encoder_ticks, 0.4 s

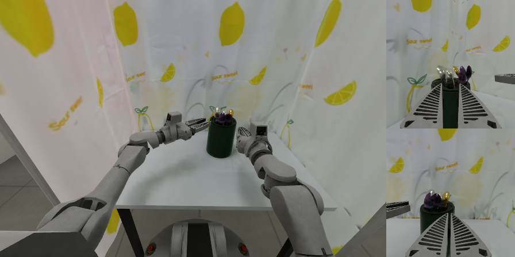R joints -100 2 -6 -135 -3 -38 -4, 370 -193 233, 99 0 -14, 0 -100 0, 2. L joints 59 10 11 -69 -14 3 -49, 457 -40 225, 56 -83 0, -83 -56 1, 35. Base. Camera -238 25 591, 86 0 -50, 0 -100 0
910,2071,1978,511,2009,1620,2003,2,2725,2161,2172,1259,1892,2078,1487,35,0,0,2048

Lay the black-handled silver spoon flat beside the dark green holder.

910,2071,1978,511,2009,1620,2003,2,2725,2161,2172,1258,1893,2079,1487,35,18,0,2048
